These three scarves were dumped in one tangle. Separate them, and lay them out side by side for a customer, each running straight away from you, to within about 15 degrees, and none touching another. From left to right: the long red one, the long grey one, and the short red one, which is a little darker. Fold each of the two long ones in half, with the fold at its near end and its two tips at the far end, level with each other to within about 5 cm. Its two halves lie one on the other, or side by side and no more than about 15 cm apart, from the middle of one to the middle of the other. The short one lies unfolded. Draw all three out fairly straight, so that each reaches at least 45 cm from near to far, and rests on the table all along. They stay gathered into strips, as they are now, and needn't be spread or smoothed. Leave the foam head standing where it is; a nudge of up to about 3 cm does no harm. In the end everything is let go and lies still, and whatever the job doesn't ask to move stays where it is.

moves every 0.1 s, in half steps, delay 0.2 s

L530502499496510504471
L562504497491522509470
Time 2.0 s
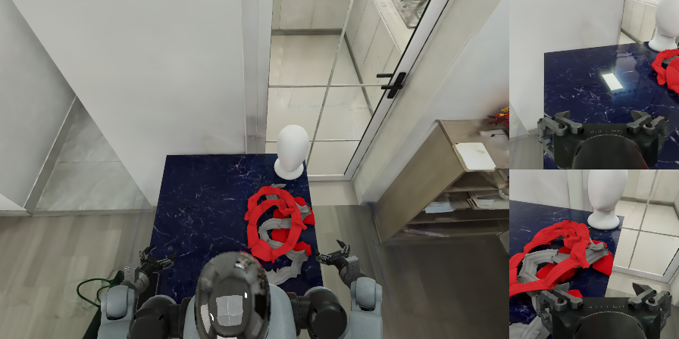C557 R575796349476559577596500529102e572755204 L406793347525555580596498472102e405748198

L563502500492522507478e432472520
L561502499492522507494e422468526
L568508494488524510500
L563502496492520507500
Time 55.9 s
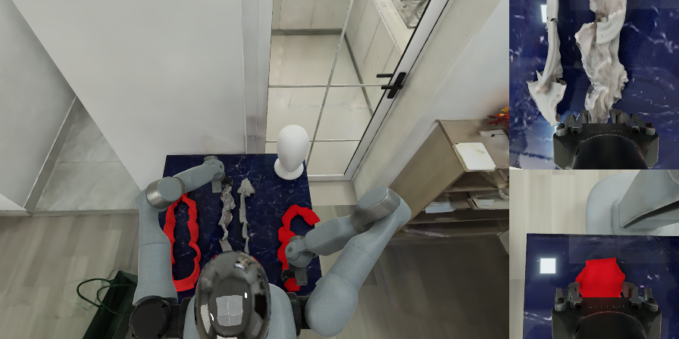C557 R543832314503599486400502498068e600691338 L471829438514596523401516495038e422701355

R501502503500500500508 L504504496500500500510e494508499
R503500504 L505506494
R503500504 L503506495
R503500504 L504502497
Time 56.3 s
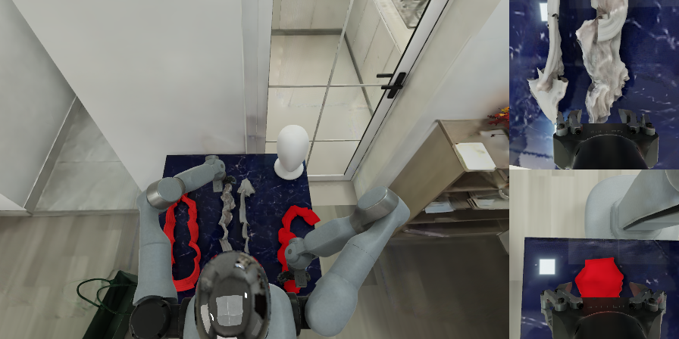C557 R543832314503599486400502498094e600691339 L471829438514596524401515495065e422702355

hold
R501472512 L500490496
R501444521 L496480494
R498428526 L496468496
R497452519e525472468 L498476499
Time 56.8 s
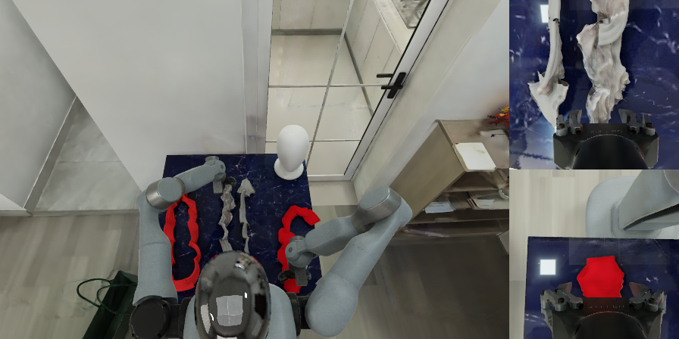C557 R543829315503599486400503498094e601689337 L471829437514596523401515495065e422701355

R503468535504498502500e524482470 L497478496
R511470550 L495474493e474488494
R516464571504498500500 L493466496e471486492
R518474576507498499500 L498468495
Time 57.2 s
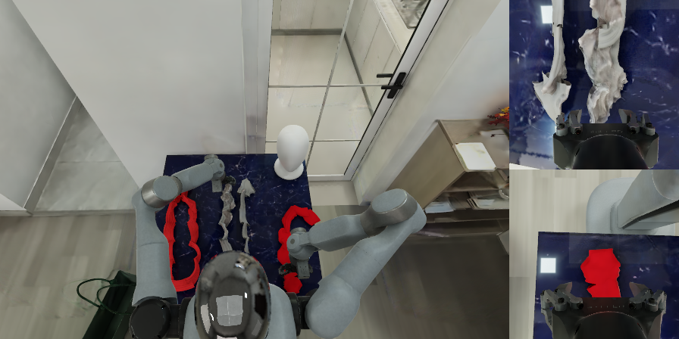C557 R544819322502599486400502496094e606681330 L470824435514596523401515495065e419697354

R520484577507498499500 L499468493
R521488578504498500500e515502483 L496468491
R513492554e516508486 L496478494
R513494554504498500500 L498480495500498500500
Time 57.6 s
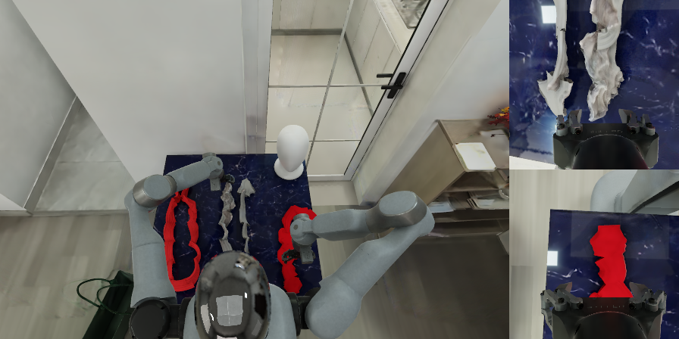C557 R548814336503599489400502494094e607677326 L469818434514596523401515495065e415694352

R518492558504496502500 L496474494e479492492
R521488578506498501500 L496466496500496500500e473488491
R513492554 L497478496
R512492551504498500500 L501480494
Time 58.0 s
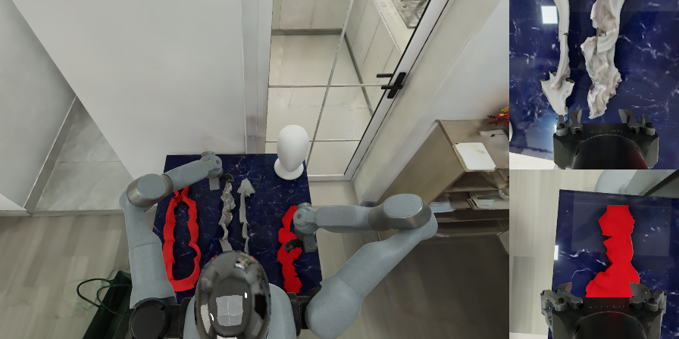C557 R552813347502600491400502492094e609678325 L468814433513596523401515493065e412691351

R517490560 L494476490502496501500
R521488578504498500500 L493468492502494501500
R514492556 L499478493
R514492552504498500500 L498478495500496500500
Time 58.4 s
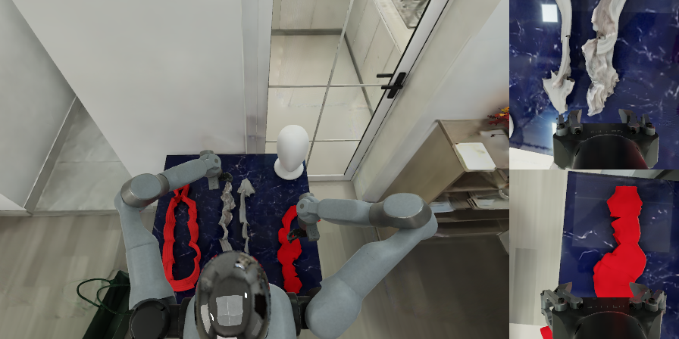C557 R555811358502600493400502490094e608677325 L467810431512596524401514491065e409688350

R515490559504496500500 L494474490500494500500
R520488575504496500500 L496468491502494501500
R513492549 L496480494
R514494552504498500500 L499480493500498500500
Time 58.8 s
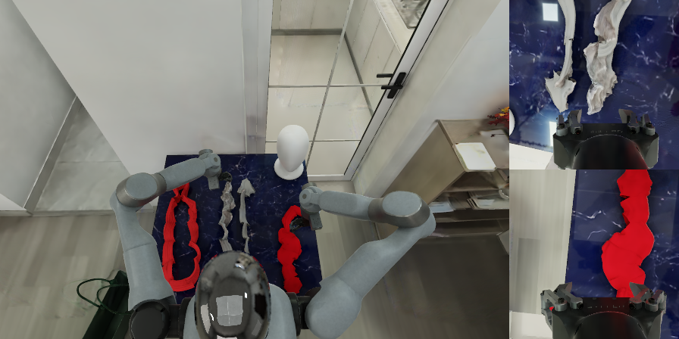C557 R558809369502600496401502488094e607677326 L466806429511597524402514487065e408685349

R515492559e478488518 L494476490499496502500
R519490570504498500500e471484521 L495470493502494501500
R519492552 L498478495e486494493
R516494539 L496482494500498500500e487498494
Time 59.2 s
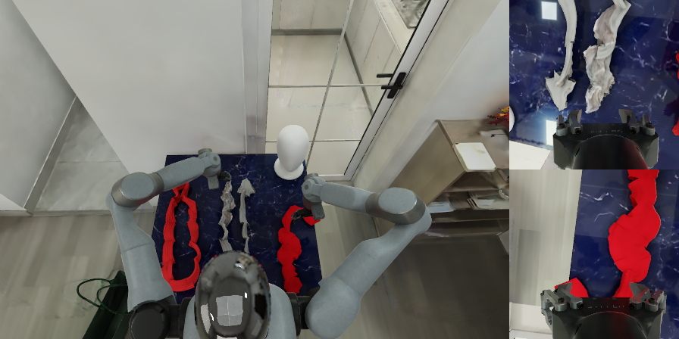C557 R561808380501600498401501486094e605676329 L466802427509597524402513485065e406682347

R512496535503498499500 L498484495500498500500
R510494538e471480517 L498484495500496500500
R505496530e464474518 L499486497
R512494526 L498488499
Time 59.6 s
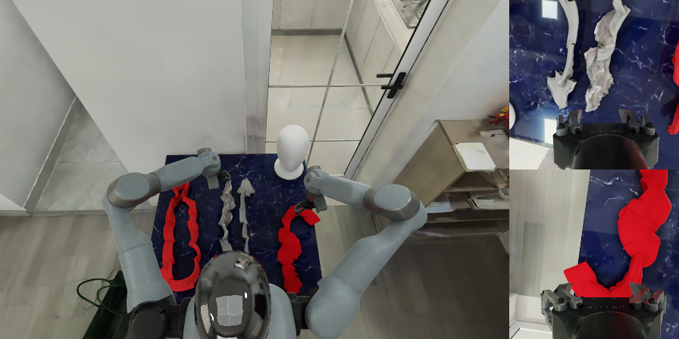C557 R563807387501600499401501486094e602675331 L465799426508597524402513483065e404681346

R510496521501498498500 L498490499
R505498516e474480512 L497490501
R503500513e466474514 L498490499
R507496513 L498490499500498500500
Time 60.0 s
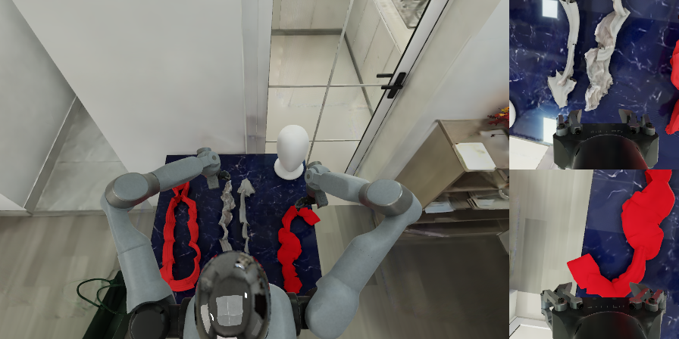C557 R564807391501600499401501485094e597672334 L465798425508597524402513483065e404680346

R507496513 L498490499
R503498513502500501500e471480508 L499490502
R502500510e463474511 L499492502
R506498505 L499494502
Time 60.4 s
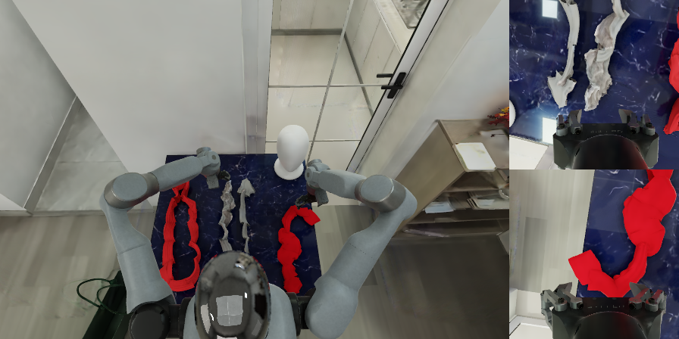C557 R565806394501600500401501485094e593669335 L465797425508597524402513482065e404680345

R504498502 L499496502
L499496502
L499496502
L499496502
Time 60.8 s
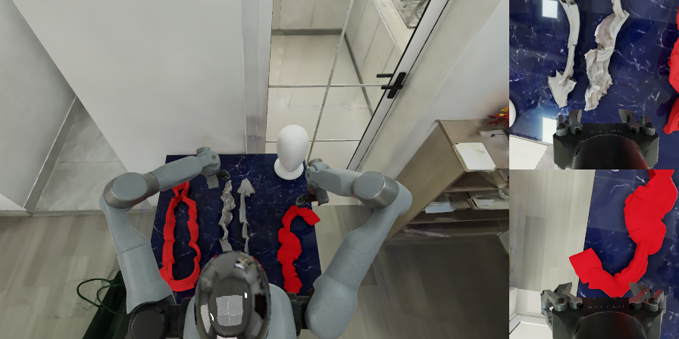C557 R566806394502600500401502484094e589667336 L465797425508597524402513482065e403679345

hold
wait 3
R510518498498486504494
R519536498496472507494
R525546495496468509500e508530511
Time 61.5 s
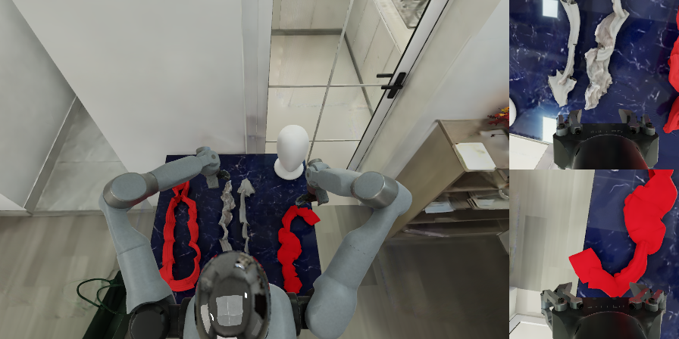C557 R566807395501600501402501479093e590668337 L465796425508597524403513482065e403679345

R524546496497468510500e492520516
R530544497496468507500
R531546496494470508500
R524548496496474507500
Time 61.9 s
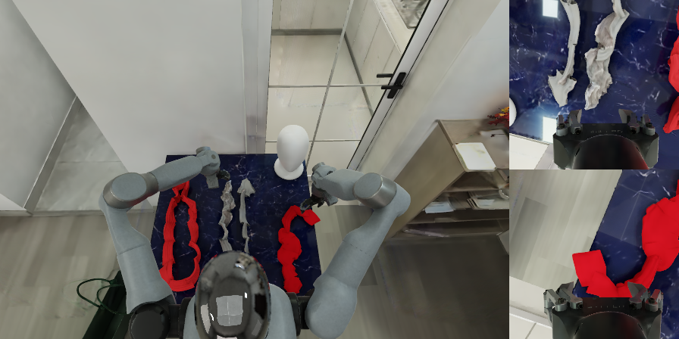C557 R570816394494600497410494456089e590673339 L465796425508597524403513482065e403679345

R523550498497476505500e470524529
R512548495498486504500e462520530
R513540497
R506534496
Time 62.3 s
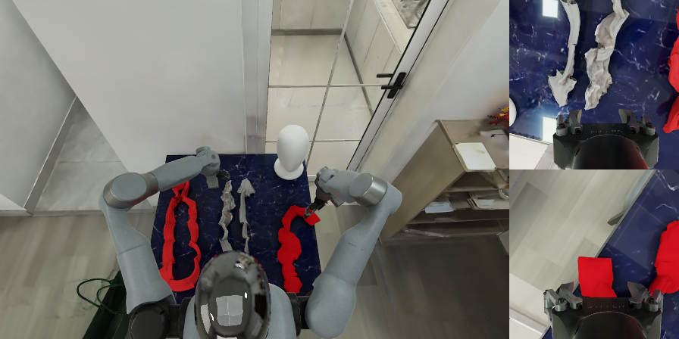C557 R573825393490599494419489442089e589679343 L465796425508597524403513482065e403679345

R503520499
R499516502e482508513
R496516503e478506513
R502518496
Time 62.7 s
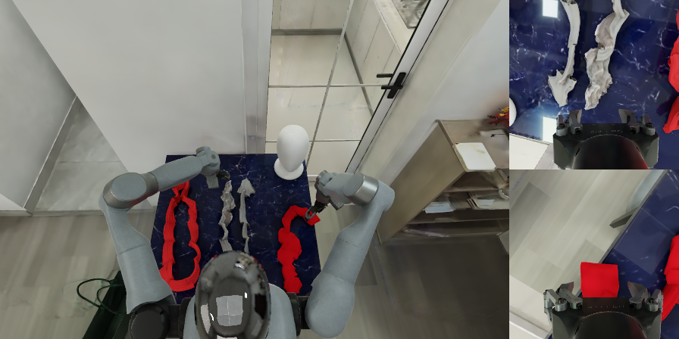C557 R573829393490599494419489442089e586682345 L465796425508597524403513482065e403679345

R504514497
R502512501
R499512502
R497514501
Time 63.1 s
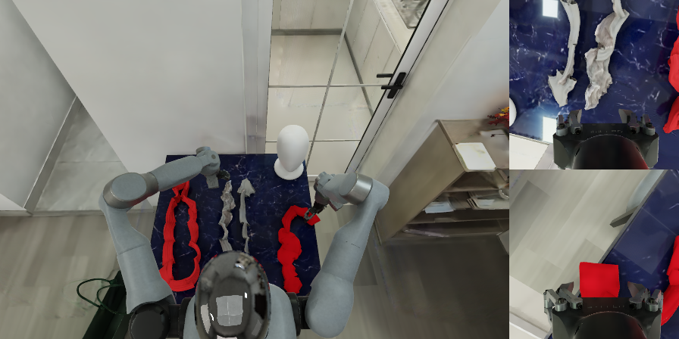C557 R573832392491599494419489442089e584683347 L465796425508597524403513482065e403679345

R497512501e485506508
R499506502500500500460e485502508
R504502500498500499460
R502502501500500500460
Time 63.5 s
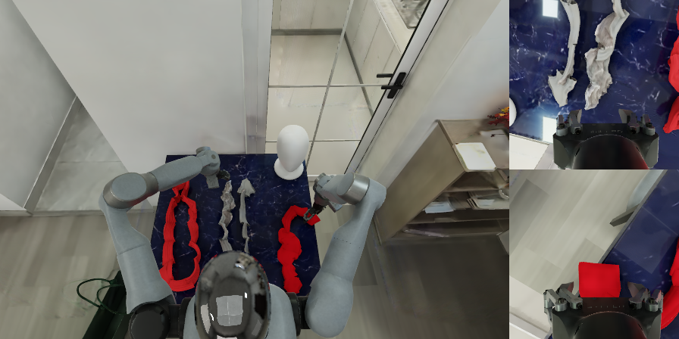C557 R573834392490599494419489442084e582684348 L465796425508597524403513482065e403679345

R503502499500500500460
R503502499500500500460
R503502499500500500460
R503502499500500500460
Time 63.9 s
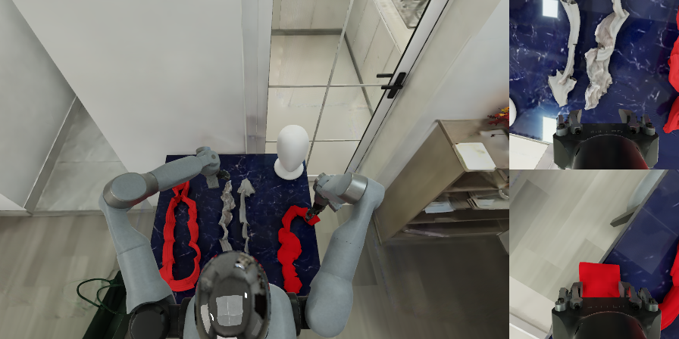C557 R573834392490599494419489442056e582684349 L465796425508597524403513482065e403679345

R501500498
R501500498
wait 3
R503478508
R504456513
R500460522501486498490
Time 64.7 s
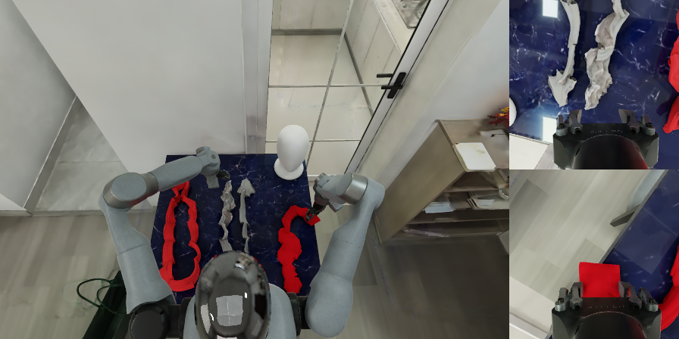C557 R573834392490599494419489442056e581684349 L465796425508597524403513482065e403679345

R498480521503470495490
R495492522504462496490
R495494524504462496490
R498496526504464496490
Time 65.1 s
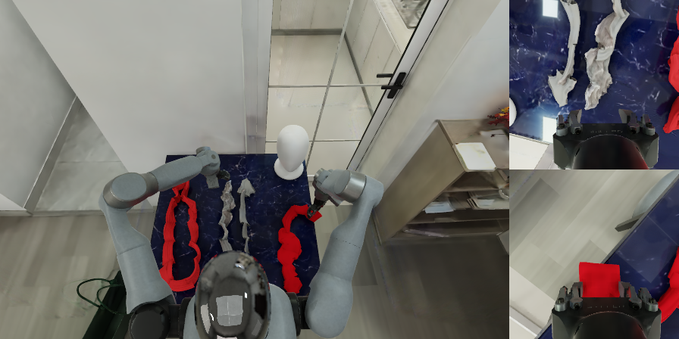C557 R574829396494600493431491428056e578680349 L465796425508597524403513482065e403679345

R494498526504464496490
R495498524503464495490
R493496523503464495490e488504505
R492496525504464496490e494504504
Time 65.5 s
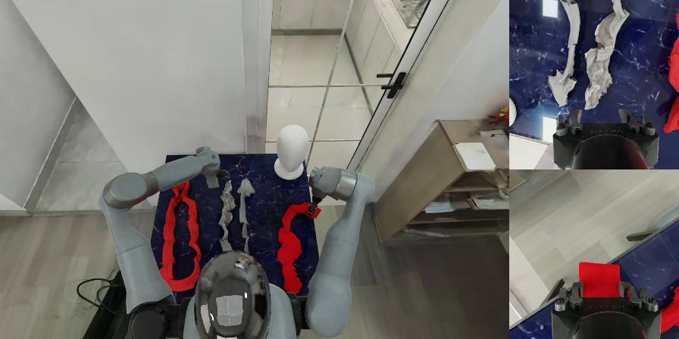C557 R574828400500600495452496413056e574680351 L465796425508597524403513482065e403679345

R487498527505464498490
R484498528504464497490
R483498529503464495490
R481498533503464495490
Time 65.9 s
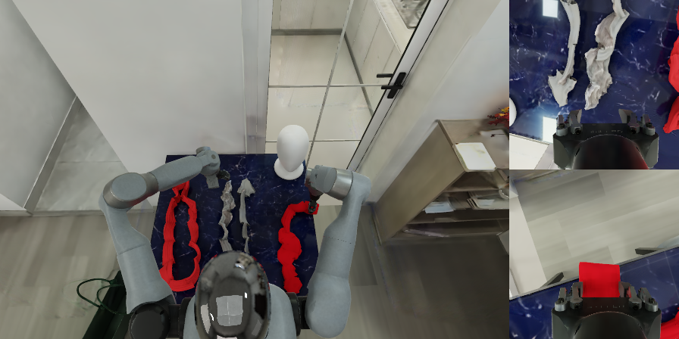C557 R573828404504600498473499404056e571681352 L465796425508597524403513482065e403679345

R478498531504462496490e493508505
R478498531504462496490e501508503
R470500529504464497490
R470500529504464497490
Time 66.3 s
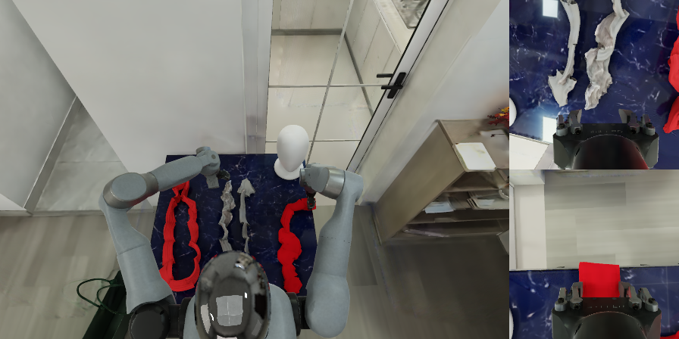C557 R570828410508600502500502400056e566682353 L465796425508597524403513482065e403679345

R471498530504464496490
R477498529504464496490e496508503
R473498527504464496490e504508502
R468500524504466497490
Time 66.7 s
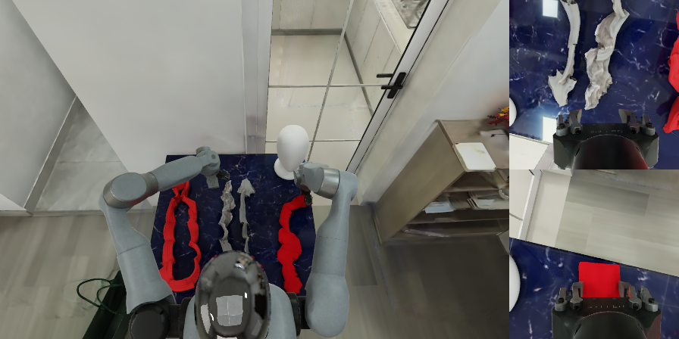C557 R566828416511599508531504405056e563683354 L465796425508597524403513482065e403679345

R465500525504464497490
R463500524503462495490
R469500522503462495490e504508502
R465500520504462496490e511510501
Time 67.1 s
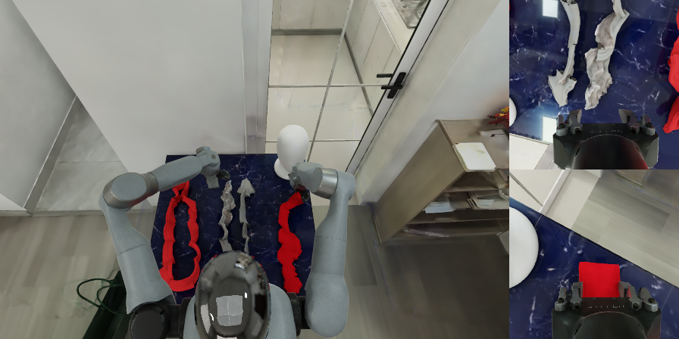C557 R561828420511599513551506414056e562684355 L465796425508597524403513482065e403679345

R461500519504466497490
R458500517504464497490
R458500517502464496490
R464500513503464495490
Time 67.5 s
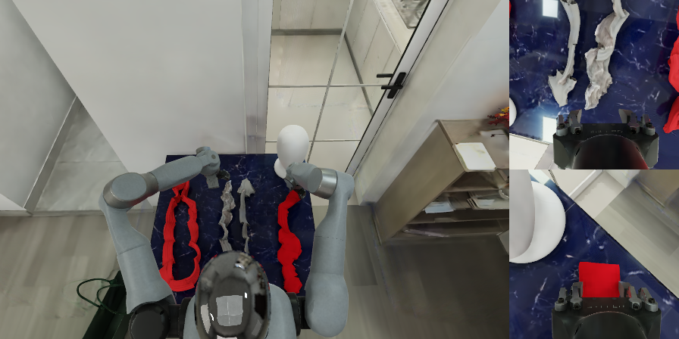C557 R553828425510598519575505434056e560685356 L465796425508597524403513482065e403679345

R462500517504464496490
R464504513503466495490
R467506512503470495490
R475506510502480496490
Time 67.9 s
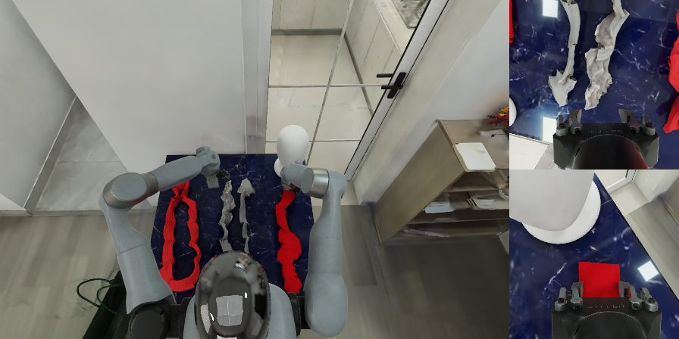C557 R547828428508597524589503455056e555685356 L465796425508597524403513482065e403679345

R481506506501490498490
R485508508500494500490e467506504
R483508507e464506504
R489506508501496498490
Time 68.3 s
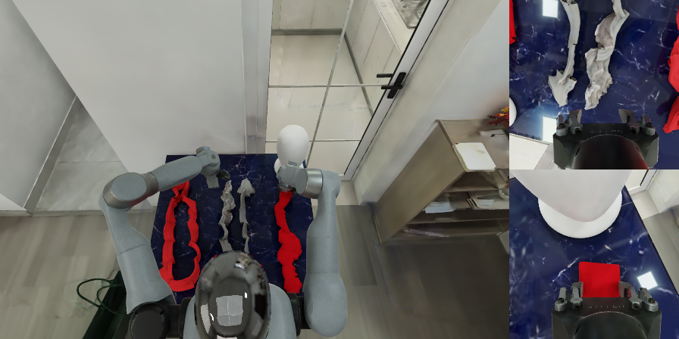C557 R543830429507597525593503464056e551686357 L465796425508597524403513482065e403679345

R489504508501496498490
R487506507501496498490
R487506507500496500490
R488504505500496500490
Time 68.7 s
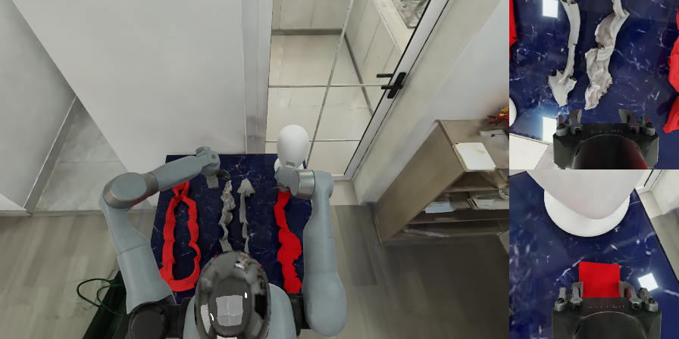C557 R541831430507596526594502466056e547687357 L465796425508597524403513482065e403679345

R491502504e485500499
R492500503e485498499
R492500503
R492498503
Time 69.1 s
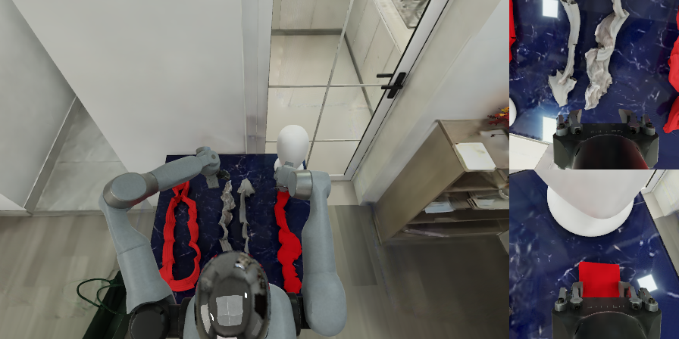C557 R541832430507596526595501468056e546688358 L465796425508597524403513482065e403679345

R492498503
R493500501
R493500501
R496500500
hold
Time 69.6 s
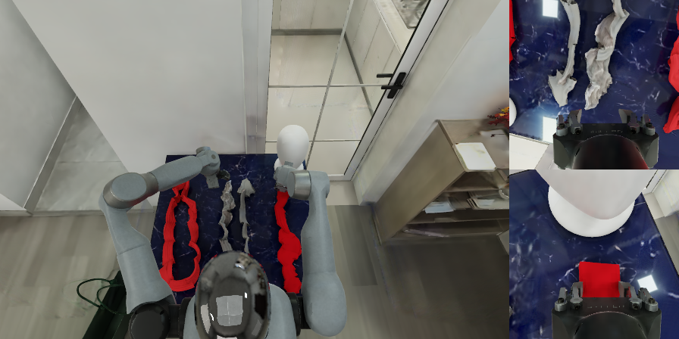C557 R540832431507596526595502468056e545688358 L465796425508597524403513482065e403679345

hold
R498500499500500500527
R498500499500500500527
R501500498500500500524
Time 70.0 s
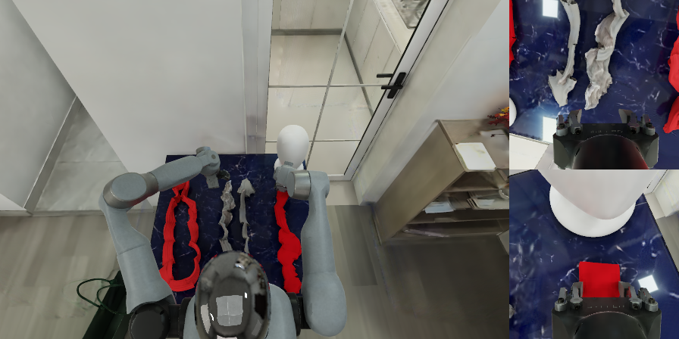C557 R540832431507596526595502468058e545688358 L465796425508597524403513482065e403679345

R504500500500500500508
R506500501
R506498501
R506498501
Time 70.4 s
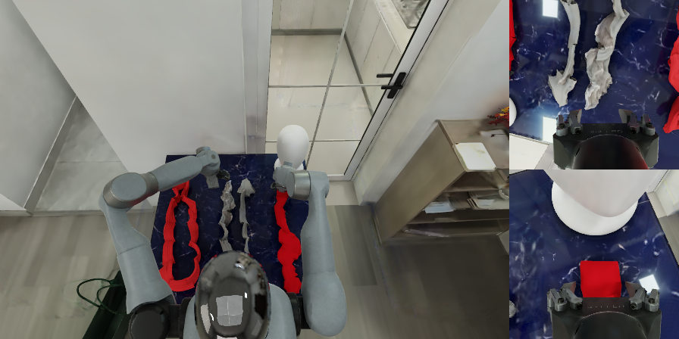C557 R539832430506596526595502469082e545688358 L465796425508597524403513482065e403679345

R504500502
R498462490
R493424479
R490402470
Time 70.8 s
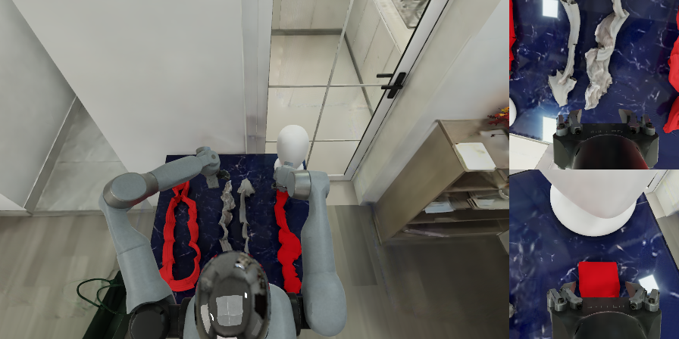C557 R540831430506596526595502468082e545686357 L465796425508597524403513482065e403679345

R492408462
R495414453
R498414450e531416455
R497412447e540420451
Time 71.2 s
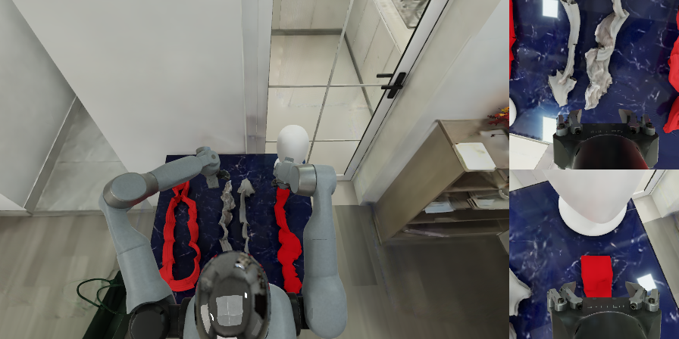C557 R539814424506596526595502469082e546670351 L465796425508597524403513482065e403679345

R495414448
R495448470
R497482487
R498502495
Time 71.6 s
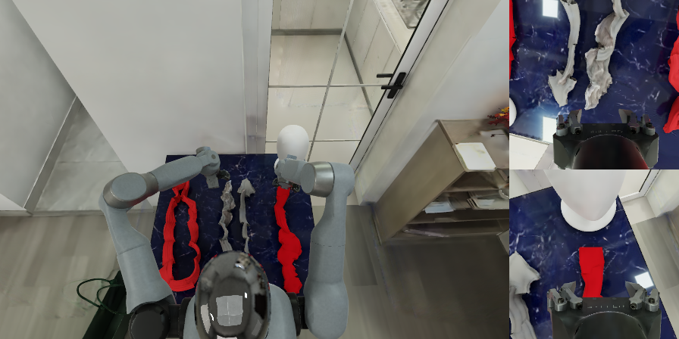C557 R539796415506596527595502468082e551655343 L465796425508597524403513482065e403679345

hold
hold
hold
hold
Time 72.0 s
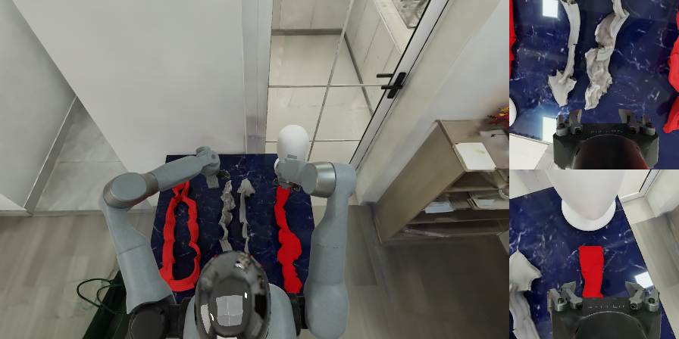C557 R539797415506596526595502469082e551654342 L465796425508597524403513482065e403679345

hold
hold
hold
hold
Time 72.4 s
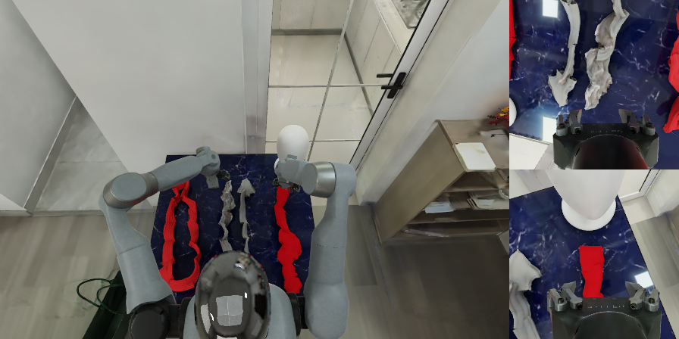C557 R539797414506596526595502468082e551654342 L465796425508597524403513482065e403679345

hold
hold
hold
hold
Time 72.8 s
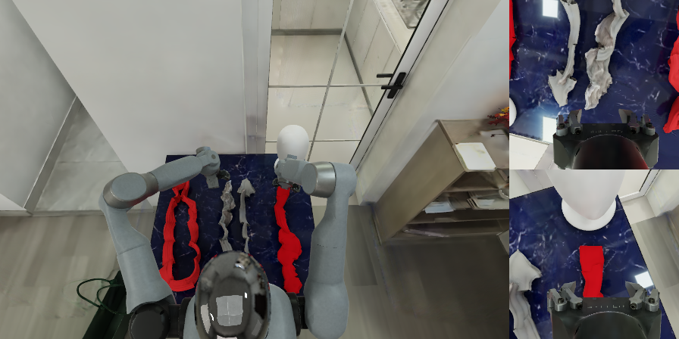C557 R539797414506596526595502468082e551654342 L465796425508597524403513482065e403679345

hold
hold
hold
hold
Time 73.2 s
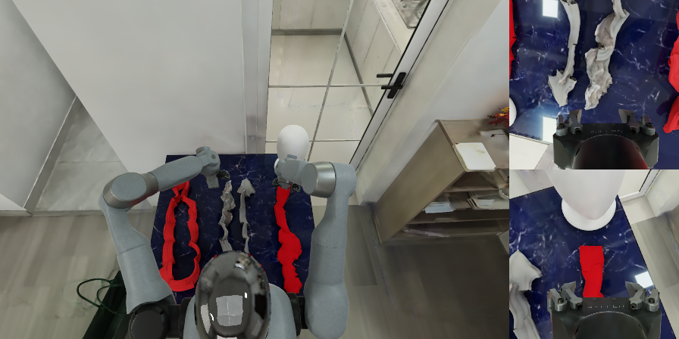C557 R539797414506596526595502468082e551654342 L465796425508597524403513482065e403679345

done
